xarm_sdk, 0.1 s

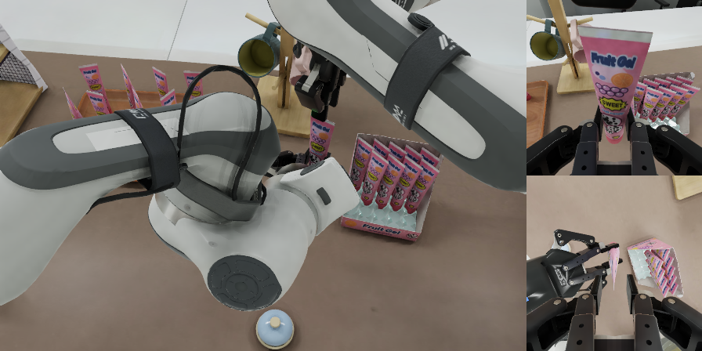R 462 -24 371, 0 -1 -100, 90 -44 1, 30. L 460 -24 250, 84 -20 -50, -23 -97 0, 28. Camera 2 2 851, 57 7 -82, 12 -99 -1
right.set_servo_cartesian([461.6, -24.5, 370.5, 179.7, 0.3, 63.7])
right.set_gripper_position(291)
left.set_servo_cartesian([460.5, -24.1, 249.9, 179.9, -59.8, -13.4])
left.set_gripper_position(267)

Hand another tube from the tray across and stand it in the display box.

right.set_servo_cartesian([461.6, -24.6, 354.4, 180.3, 0.6, 65.2])
right.set_gripper_position(294)
left.set_servo_cartesian([460.3, -23.9, 250.1, 179.9, -59.8, -13.4])
left.set_gripper_position(0)
